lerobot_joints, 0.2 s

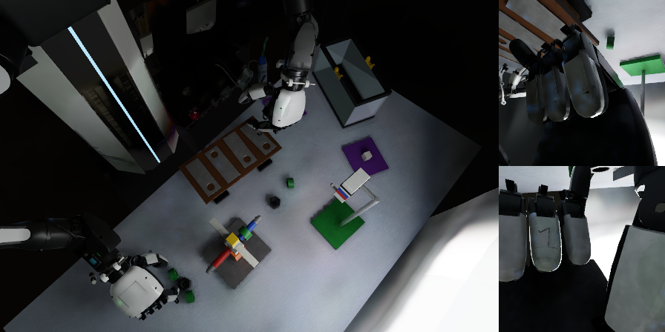R joints -61 -57 47 61 60 -74, 392 -185 29, 18 75 -64, -97 23 -1, 49, tips 39 105 69, 40 31 75, 23 74 8, 39 72 -5, 53 72 -17. L joints 50 -26 44 -90 23 107, 219 224 151, -50 -79 -35, 75 -20 -64, 42, tips 29 -106 73, 31 -38 76, 19 -74 9, 32 -73 -5, 47 -73 -20. Camera 541 -50 857, -27 23 -93, 65 76 0
{"right_j1.pos": -61.3, "right_j2.pos": -57.2, "right_j3.pos": 47.0, "right_j4.pos": 60.7, "right_j5.pos": 59.6, "right_j6.pos": -74.3, "right_grip.pos": 52, "right_thumb_x.pos": 38.7, "right_thumb_y.pos": 104.7, "right_thumb_z.pos": 69.1, "right_index_x.pos": 39.6, "right_index_y.pos": 31.1, "right_index_z.pos": 75.3, "right_middle_x.pos": 23.4, "right_middle_y.pos": 73.8, "right_middle_z.pos": 8.2, "right_ring_x.pos": 38.6, "right_ring_y.pos": 71.8, "right_ring_z.pos": -4.9, "right_little_x.pos": 52.8, "right_little_y.pos": 72.4, "right_little_z.pos": -16.7, "left_j1.pos": 50.3, "left_j2.pos": -25.5, "left_j3.pos": 43.6, "left_j4.pos": -89.9, "left_j5.pos": 22.6, "left_j6.pos": 106.7, "left_grip.pos": 45, "left_thumb_x.pos": 29.5, "left_thumb_y.pos": -105.8, "left_thumb_z.pos": 72.8, "left_index_x.pos": 30.5, "left_index_y.pos": -38.3, "left_index_z.pos": 76.1, "left_middle_x.pos": 19.4, "left_middle_y.pos": -73.8, "left_middle_z.pos": 8.8, "left_ring_x.pos": 32.0, "left_ring_y.pos": -72.8, "left_ring_z.pos": -4.8, "left_little_x.pos": 47.3, "left_little_y.pos": -72.7, "left_little_z.pos": -19.9}

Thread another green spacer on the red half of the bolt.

{"right_j1.pos": -61.0, "right_j2.pos": -60.5, "right_j3.pos": 49.0, "right_j4.pos": 61.5, "right_j5.pos": 60.7, "right_j6.pos": -74.9, "right_grip.pos": 50, "right_thumb_x.pos": 38.8, "right_thumb_y.pos": 104.1, "right_thumb_z.pos": 69.0, "right_index_x.pos": 39.6, "right_index_y.pos": 31.7, "right_index_z.pos": 75.2, "right_middle_x.pos": 23.4, "right_middle_y.pos": 73.8, "right_middle_z.pos": 8.2, "right_ring_x.pos": 38.6, "right_ring_y.pos": 71.8, "right_ring_z.pos": -4.9, "right_little_x.pos": 52.8, "right_little_y.pos": 72.4, "right_little_z.pos": -16.7, "left_j1.pos": 50.3, "left_j2.pos": -25.5, "left_j3.pos": 43.6, "left_j4.pos": -89.9, "left_j5.pos": 22.6, "left_j6.pos": 106.7, "left_grip.pos": 51, "left_thumb_x.pos": 29.6, "left_thumb_y.pos": -105.2, "left_thumb_z.pos": 72.7, "left_index_x.pos": 30.6, "left_index_y.pos": -38.9, "left_index_z.pos": 76.0, "left_middle_x.pos": 19.4, "left_middle_y.pos": -73.8, "left_middle_z.pos": 8.8, "left_ring_x.pos": 32.0, "left_ring_y.pos": -72.8, "left_ring_z.pos": -4.7, "left_little_x.pos": 47.3, "left_little_y.pos": -72.7, "left_little_z.pos": -19.9}
